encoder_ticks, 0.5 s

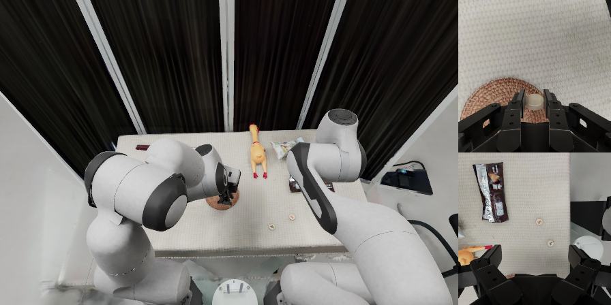R joints 1 -41 0 -153 -1 112 46, 331 -253 309, 0 -2 -100, -100 1 0, 85. L joints -5 8 -21 -150 -37 155 63, 364 30 62, -11 -28 -95, -98 20 6, 24. Camera -120 8 1130, 56 3 -83, 4 -100 -1
2056,1584,2044,307,2036,3326,2569,85,1986,2140,1805,337,1629,3810,2764,24

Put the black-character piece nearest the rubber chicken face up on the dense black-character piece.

2056,1584,2044,307,2036,3326,2569,85,1850,2091,1889,300,2350,3672,1990,0
